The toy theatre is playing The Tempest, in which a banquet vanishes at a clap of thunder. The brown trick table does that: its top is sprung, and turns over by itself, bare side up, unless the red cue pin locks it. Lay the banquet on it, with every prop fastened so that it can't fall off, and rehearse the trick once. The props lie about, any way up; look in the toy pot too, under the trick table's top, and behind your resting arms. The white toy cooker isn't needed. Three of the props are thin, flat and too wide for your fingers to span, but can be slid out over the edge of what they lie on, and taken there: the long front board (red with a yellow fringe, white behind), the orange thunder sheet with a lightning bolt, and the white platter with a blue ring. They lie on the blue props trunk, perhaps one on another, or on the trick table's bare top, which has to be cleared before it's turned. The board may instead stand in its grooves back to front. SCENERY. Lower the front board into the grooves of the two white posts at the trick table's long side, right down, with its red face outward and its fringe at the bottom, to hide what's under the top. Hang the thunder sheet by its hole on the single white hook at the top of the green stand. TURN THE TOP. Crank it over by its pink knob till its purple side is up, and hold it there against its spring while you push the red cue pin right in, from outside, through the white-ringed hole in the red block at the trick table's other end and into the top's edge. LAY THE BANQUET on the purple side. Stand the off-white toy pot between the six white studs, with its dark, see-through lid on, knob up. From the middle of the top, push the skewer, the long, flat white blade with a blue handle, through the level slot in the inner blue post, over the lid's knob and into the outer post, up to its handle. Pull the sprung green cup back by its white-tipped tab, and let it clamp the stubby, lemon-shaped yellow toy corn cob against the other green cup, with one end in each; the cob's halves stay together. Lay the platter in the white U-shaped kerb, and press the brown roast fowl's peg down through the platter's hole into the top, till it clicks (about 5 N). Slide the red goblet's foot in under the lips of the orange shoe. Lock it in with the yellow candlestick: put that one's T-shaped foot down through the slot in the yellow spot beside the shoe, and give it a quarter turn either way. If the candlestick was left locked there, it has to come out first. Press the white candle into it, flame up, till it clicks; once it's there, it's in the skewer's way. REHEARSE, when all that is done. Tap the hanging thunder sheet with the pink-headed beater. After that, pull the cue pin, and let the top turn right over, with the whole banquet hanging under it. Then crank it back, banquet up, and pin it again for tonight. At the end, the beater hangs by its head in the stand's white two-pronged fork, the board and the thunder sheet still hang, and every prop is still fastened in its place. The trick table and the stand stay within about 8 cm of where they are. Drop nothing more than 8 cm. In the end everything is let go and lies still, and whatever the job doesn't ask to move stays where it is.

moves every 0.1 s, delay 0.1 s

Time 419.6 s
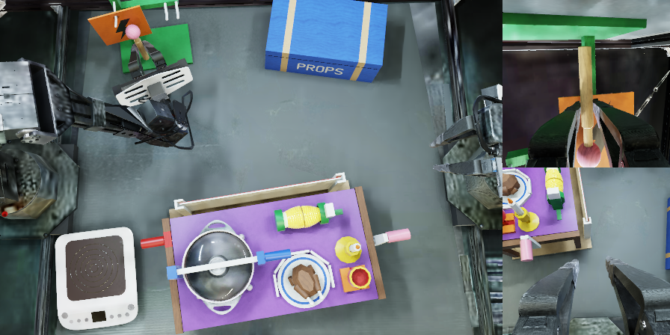C578 R570670288430572497495499600028 L443715359462529588408500460012

L513491479
L521488485
L525485492
L520488496
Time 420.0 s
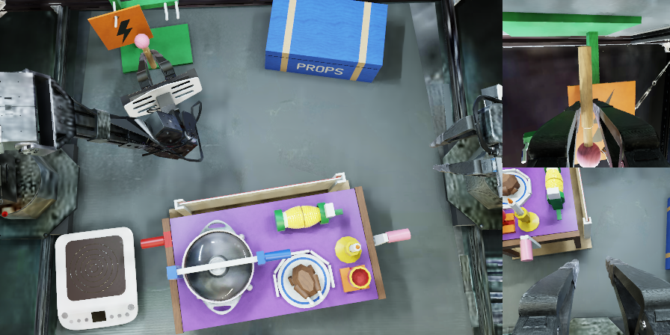C578 R570670288430572497495499600028 L450712353462529588408499461012

L520490499
L519492501
L519492503
L516492503
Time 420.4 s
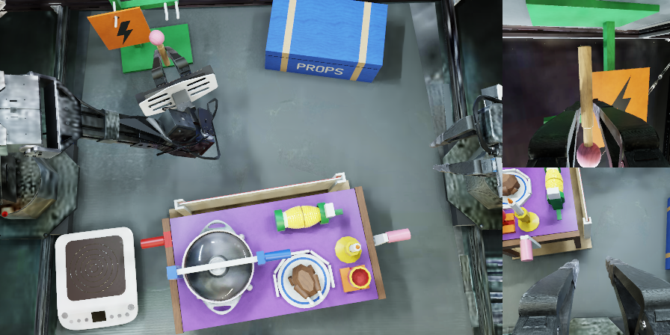C578 R570670288430572497495499600028 L457709353462529588408500461012

L514493503
L508496502
L505497504
L504497506
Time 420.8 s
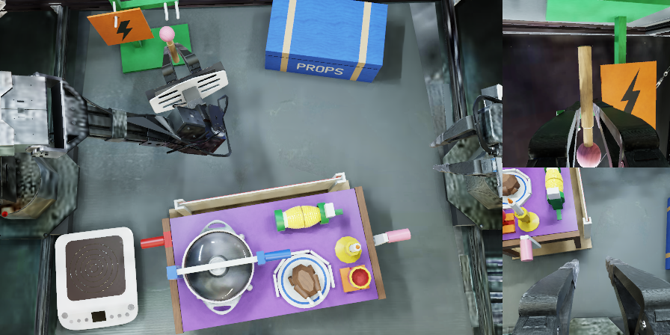C578 R570670288430572497495499600028 L462707354462529588408500461012

L505497506
L505497508
L504496510
L502497509
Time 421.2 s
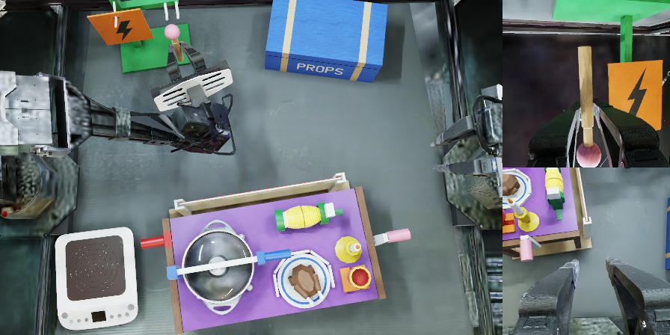C578 R570670288430572497495499600028 L464707355463529588408499461012

L500497507
L499498505
L499498505
L499498505
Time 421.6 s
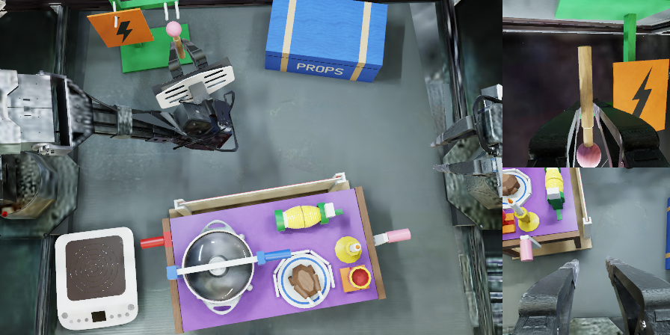C578 R570670288430572497495499600028 L465706356463529588408499461012

L499498504
L499499503
L500498502
hold
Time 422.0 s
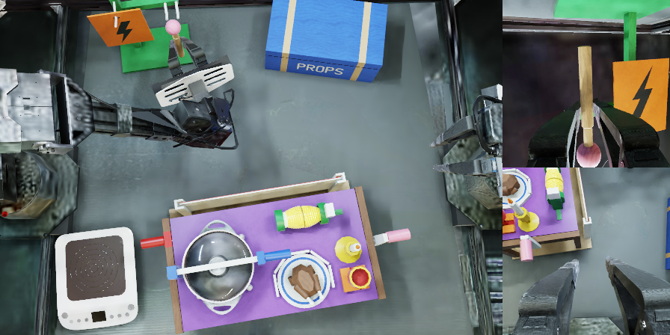C578 R570670288430572497495499600028 L464706356462529588408499460012

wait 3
L499499504
L499499508
L498500512
L497500514
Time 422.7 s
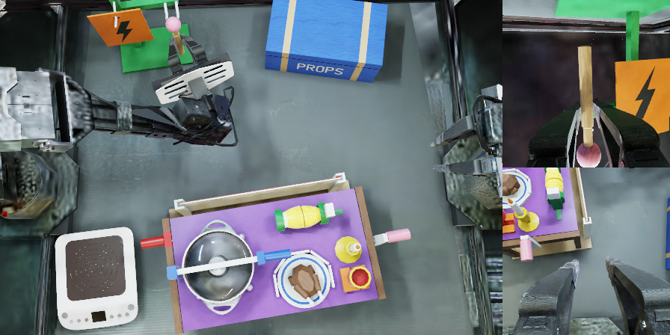C578 R570670288430572497495499600028 L464706359462529588408499461012

L498501514
L499500513
L499501510
L499502508
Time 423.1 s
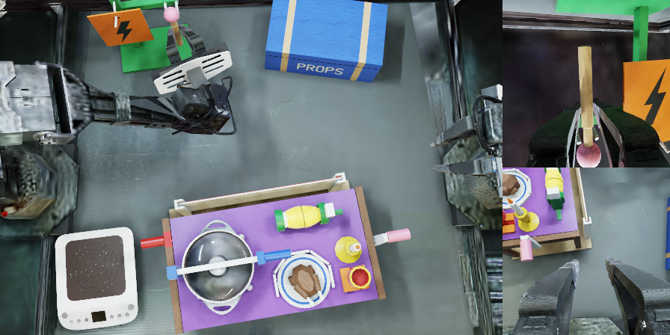C578 R570670288430572497495499600028 L463706363462530588408500460012

L500503507
L499503508
L499503506
L499506504
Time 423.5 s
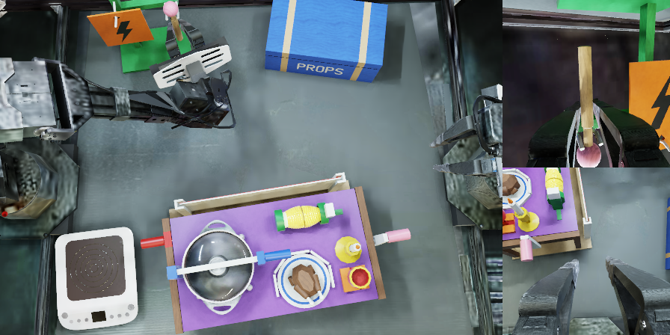C578 R570670288430572497495499600028 L463706366462530588408500460012

L499509502
L500508501
L500505500
L500504499
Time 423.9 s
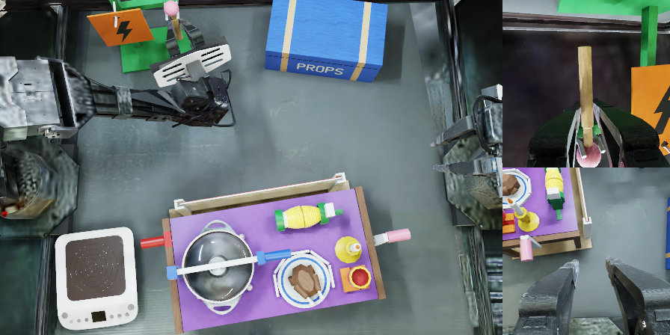C578 R570670288430572497495499600028 L463707367462530588408499461012

L499503500
L499503499
hold
hold
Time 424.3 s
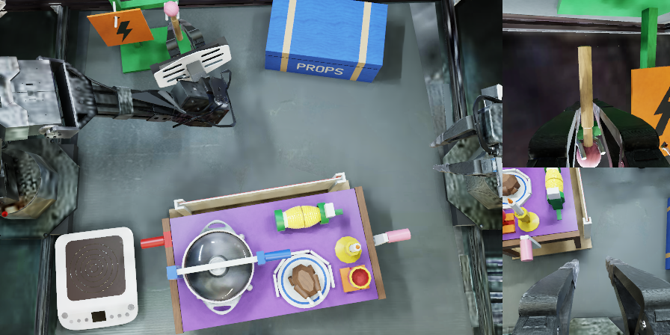C578 R570670288430572497495499600028 L463708367462530588408499461012

hold
R505500499505494498507 L500501500500500500521
R509501498511488496507 L500501500500500500521
R512502497513484495500 L500501500500500500516
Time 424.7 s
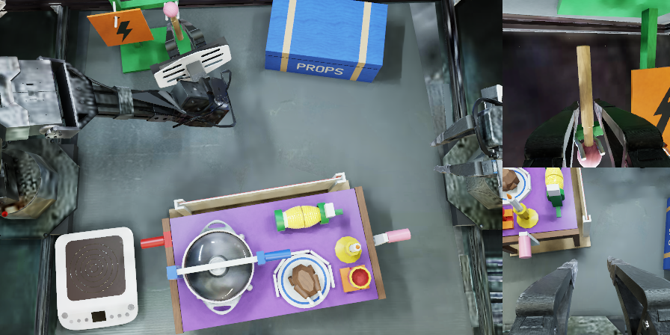C578 R571671288432573497491495599032 L463708367462529588408499460023

R513500496514483496500
R513499497513484496500 L503498493
R513500495514482496500 L506495486
R512500497514483496500 L511491474
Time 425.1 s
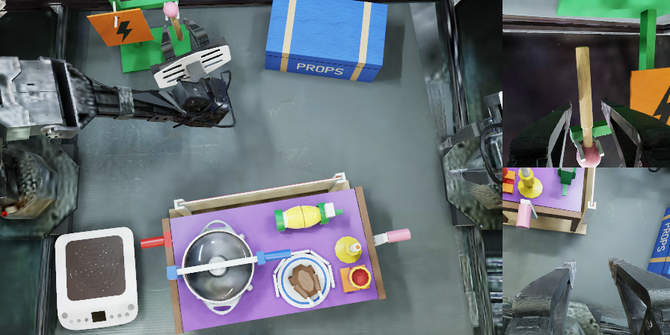C578 R575672287437578496470480593034 L463708366461529587408499460032

R512501497513482496500 L516489465
R512501497513482497500 L510489459497497494507
R511502498513484497500 L501492458493492488507
R511502495513482496500 L495492459491489484500
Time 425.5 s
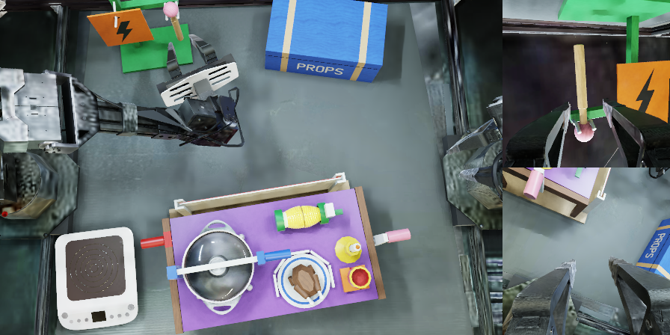C578 R580673286442581496449467580034 L466707355460532586409501457036

R510502496513481496500 L494491459491488482500
R509503498512482496500 L494493458490489482500
R508503498512483496500 L494493457490489482500
R507504497512483497500 L495493457490489482500
